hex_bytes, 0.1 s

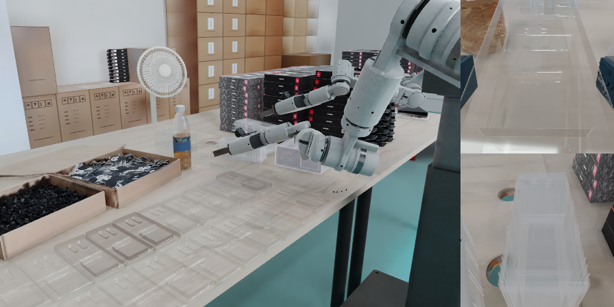R 160 312 1480, -64 39 66, 72 0 69, 94. L -21 403 1284, -72 41 56, 61 -1 79, 71. Camera 478, 0 31 95, 100 0 0

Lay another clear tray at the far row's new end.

8008008008008008000148178047B88008008004AC
